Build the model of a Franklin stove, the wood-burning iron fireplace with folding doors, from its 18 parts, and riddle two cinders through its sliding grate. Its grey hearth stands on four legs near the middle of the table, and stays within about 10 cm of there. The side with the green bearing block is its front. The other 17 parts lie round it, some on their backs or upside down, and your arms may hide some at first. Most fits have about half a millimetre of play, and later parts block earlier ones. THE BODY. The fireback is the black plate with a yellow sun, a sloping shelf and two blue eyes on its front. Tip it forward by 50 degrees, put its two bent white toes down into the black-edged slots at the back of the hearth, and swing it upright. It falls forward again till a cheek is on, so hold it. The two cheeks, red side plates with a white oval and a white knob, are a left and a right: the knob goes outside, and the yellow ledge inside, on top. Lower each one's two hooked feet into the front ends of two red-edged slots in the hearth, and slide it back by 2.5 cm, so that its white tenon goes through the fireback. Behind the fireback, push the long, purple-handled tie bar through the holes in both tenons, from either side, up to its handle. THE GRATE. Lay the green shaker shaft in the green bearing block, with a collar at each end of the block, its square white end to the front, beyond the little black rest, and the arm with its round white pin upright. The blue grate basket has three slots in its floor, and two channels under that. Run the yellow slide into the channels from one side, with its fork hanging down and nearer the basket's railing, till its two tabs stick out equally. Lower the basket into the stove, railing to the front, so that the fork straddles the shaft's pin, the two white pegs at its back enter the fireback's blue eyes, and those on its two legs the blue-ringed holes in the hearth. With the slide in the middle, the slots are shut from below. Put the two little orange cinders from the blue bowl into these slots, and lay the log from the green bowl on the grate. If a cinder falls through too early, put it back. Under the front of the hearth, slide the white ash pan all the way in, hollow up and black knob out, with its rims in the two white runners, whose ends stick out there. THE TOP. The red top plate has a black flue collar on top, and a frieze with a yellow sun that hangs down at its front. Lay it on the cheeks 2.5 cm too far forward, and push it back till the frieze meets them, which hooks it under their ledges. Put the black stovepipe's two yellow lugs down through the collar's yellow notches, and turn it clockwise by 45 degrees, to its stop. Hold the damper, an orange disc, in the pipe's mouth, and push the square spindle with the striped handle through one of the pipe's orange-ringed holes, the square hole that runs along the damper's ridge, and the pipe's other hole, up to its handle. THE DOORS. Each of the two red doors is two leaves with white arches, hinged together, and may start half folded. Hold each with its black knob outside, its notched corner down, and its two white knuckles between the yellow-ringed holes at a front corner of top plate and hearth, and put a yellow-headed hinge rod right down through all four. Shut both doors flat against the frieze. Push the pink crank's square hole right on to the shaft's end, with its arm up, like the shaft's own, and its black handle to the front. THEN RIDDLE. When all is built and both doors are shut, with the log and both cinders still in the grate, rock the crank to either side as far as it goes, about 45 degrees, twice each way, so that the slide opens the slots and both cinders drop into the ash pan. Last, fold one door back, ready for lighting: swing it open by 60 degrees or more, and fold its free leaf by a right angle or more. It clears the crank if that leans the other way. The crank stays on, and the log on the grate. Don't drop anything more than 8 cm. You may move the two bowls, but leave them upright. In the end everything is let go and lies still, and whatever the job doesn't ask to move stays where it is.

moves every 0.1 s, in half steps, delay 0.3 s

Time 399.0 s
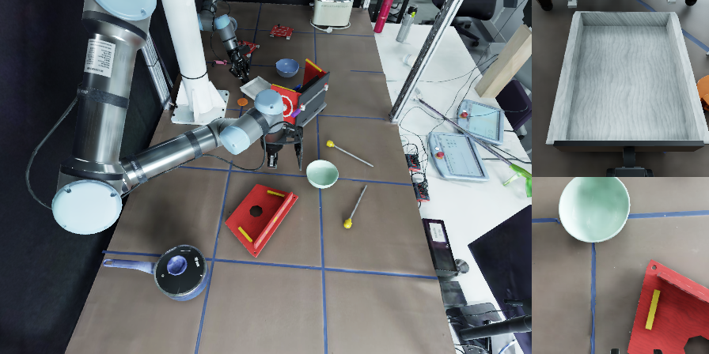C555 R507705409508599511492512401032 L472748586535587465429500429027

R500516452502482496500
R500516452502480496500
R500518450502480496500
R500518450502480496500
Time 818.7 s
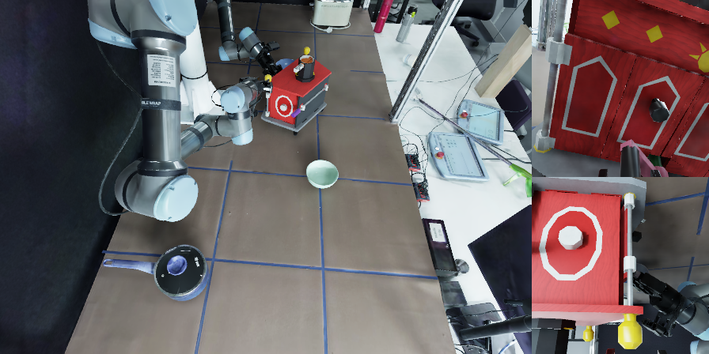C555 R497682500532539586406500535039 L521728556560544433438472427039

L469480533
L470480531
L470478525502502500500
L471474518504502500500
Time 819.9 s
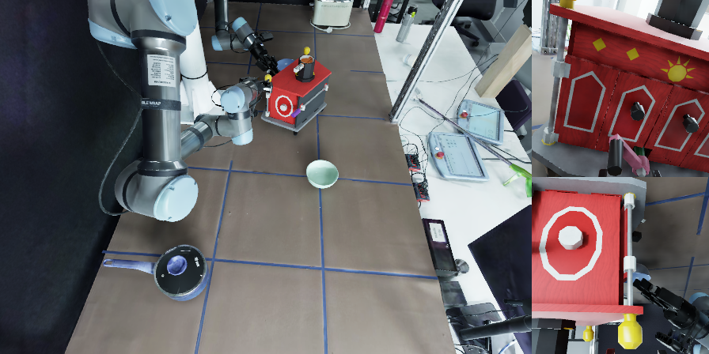C555 R497682500532539586406500535039 L512720561559545433438473426039

L481468469506496501500
L481470467508496499500
L481470465514498499500
L481470465520500496500
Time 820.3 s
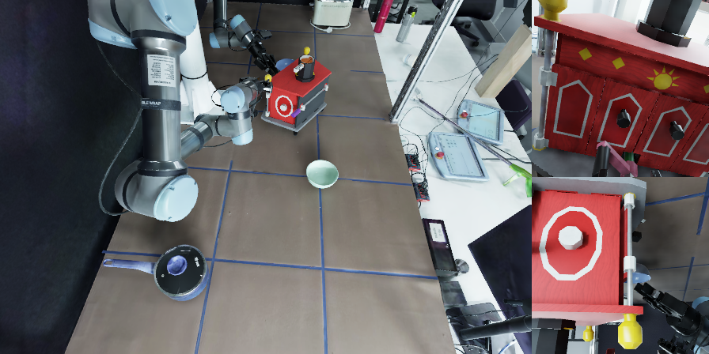C555 R497682500532539586406500535039 L511716558560546434439473426039

L479472464524502496500
L479472466526504494500
L481472465526504494500
L481472465526506494500
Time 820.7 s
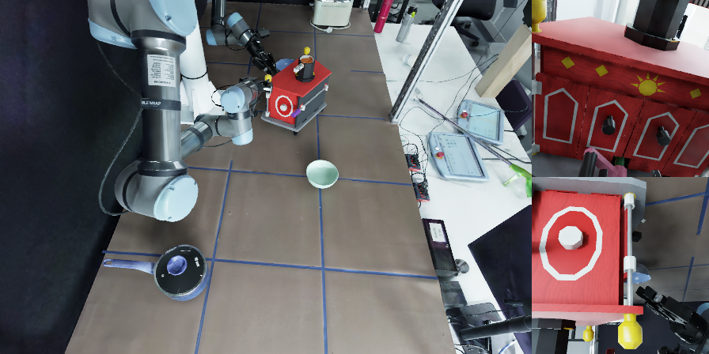C555 R497682500532539586406500535039 L509712555561549437439477424039

L481472463524506496500
L483474463522506496500
L485478469518506497500
L488484477514504499500
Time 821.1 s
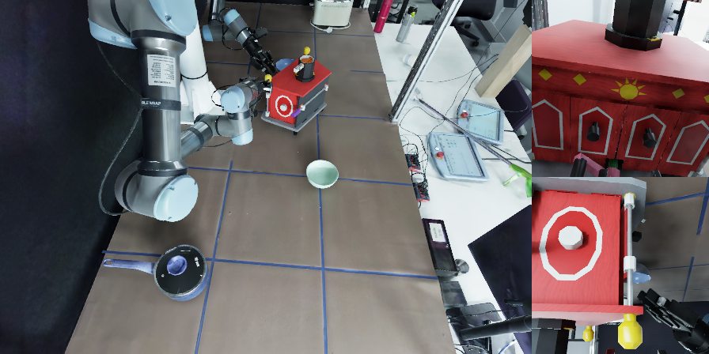C555 R497682500532539586406500535039 L506709550561554442438487423039

L491488483510504499500
L493492487508502499500
L493492489506502500500
L495494488
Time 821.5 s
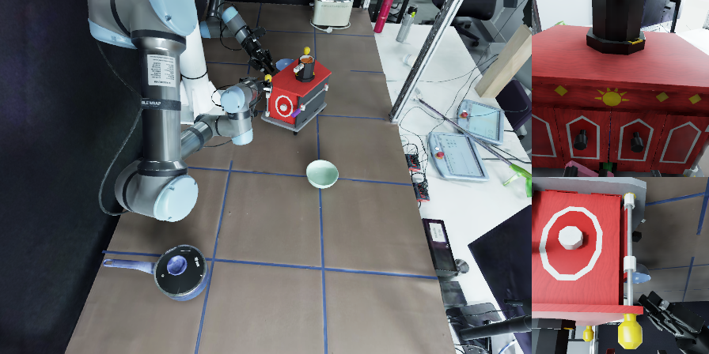C555 R497682500532539586406500535039 L505707547561558445436494423039

L495494490
L495494490504502500500
L495496490
L495496492
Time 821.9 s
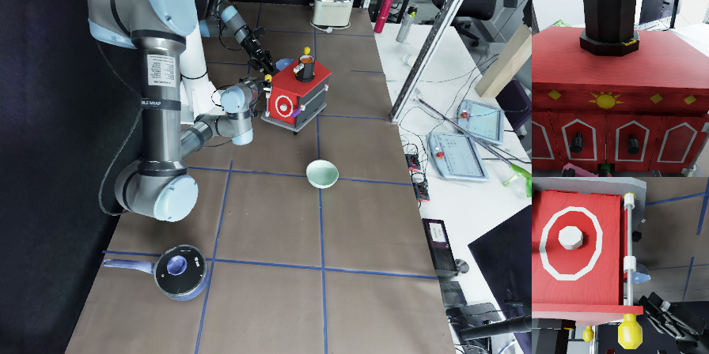C555 R497682500532539586406500535039 L505706545560559446436496424039

L497498492
L497498492504502500500
L499498492
L499500492
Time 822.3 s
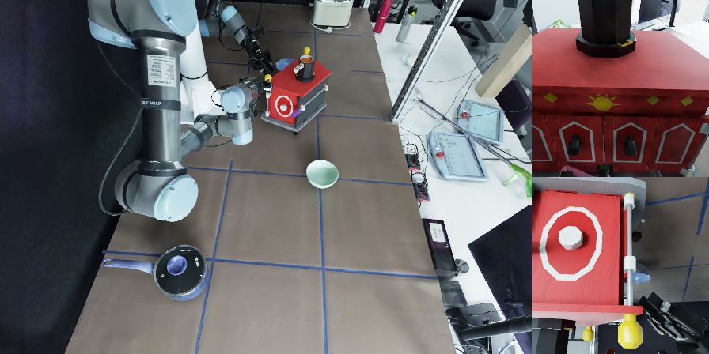C555 R497682500532539586406500535039 L504705545560560447435498424039

L501498492504502500500
L501498492
L501500494
hold
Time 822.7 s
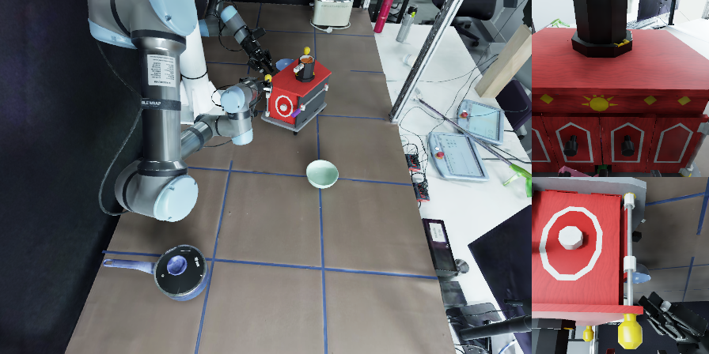C555 R497682500532539586406500535039 L504705544560560447435499424039

hold
hold
hold
hold
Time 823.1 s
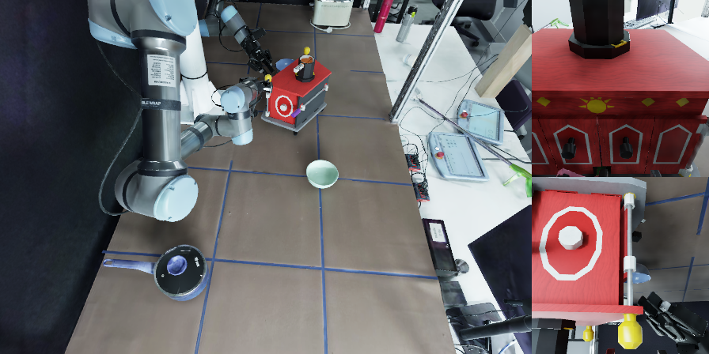C555 R497682500532539586406500535039 L504705543560561448434499425039

L506506496
L509510491
L517518487
L522522480
L526524478
L528526476
L528528474
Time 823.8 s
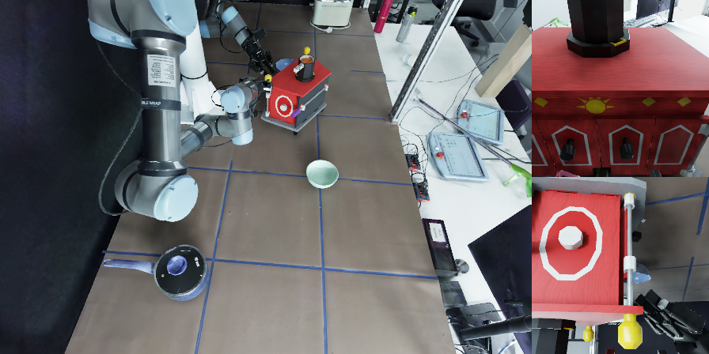C555 R497682500532539586406500535039 L505707542560561448434500425039

L530528473
L530528473
L524522478
L521520482
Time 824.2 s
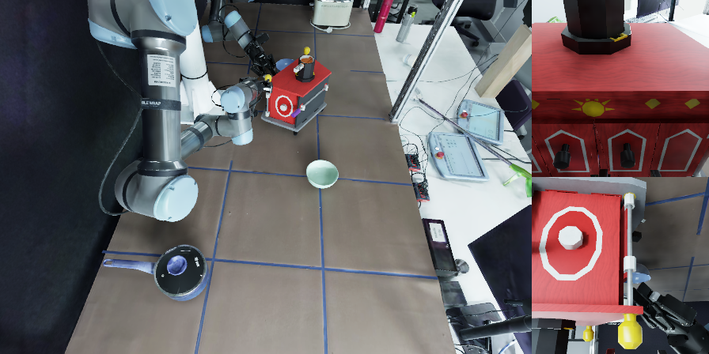C555 R497682500532539586406500535039 L509710539560561448434500425039

L517516485
L515514487
L515514487
L513512487
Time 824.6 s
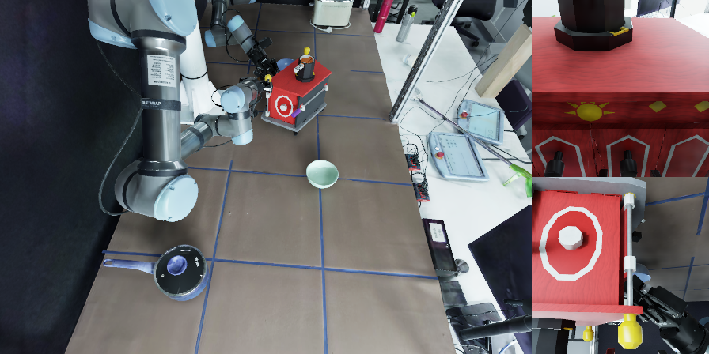C555 R497682500532539586406500535039 L512713536560561448434500425039

L513512487
L513512489
L511512489
L509508491
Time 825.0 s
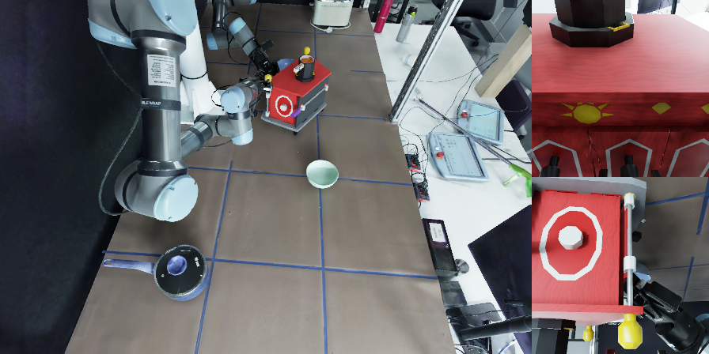C555 R497682500532539586406500535039 L513715535560561448434500425039

L505504494
L504502496500500500462
L502500498500500500462
L500500498500500500462
